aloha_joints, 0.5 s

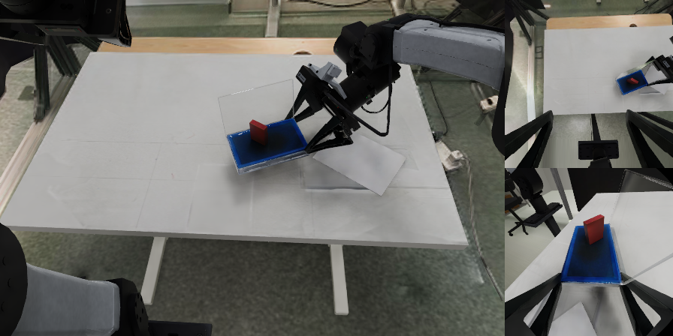R joints 30 152 131 -66 -62 -78, 369 74 57, -42 77 -48, 90 41 -14, 85. L joints 12 77 99 -83 6 12, 278 351 314, 49 -1 -87, -3 -100 0, 98. Camera -80 126 546, 59 6 -80, 6 -100 -3
[0.204, 1.344, 1.726, -1.455, 0.104, 0.204, 1.00, 0.526, 2.654, 2.283, -1.148, -1.074, -1.354, 0.87]

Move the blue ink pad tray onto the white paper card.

[0.204, 1.344, 1.726, -1.455, 0.104, 0.204, 1.00, 0.519, 2.638, 2.262, -1.126, -1.111, -1.363, 0.80]
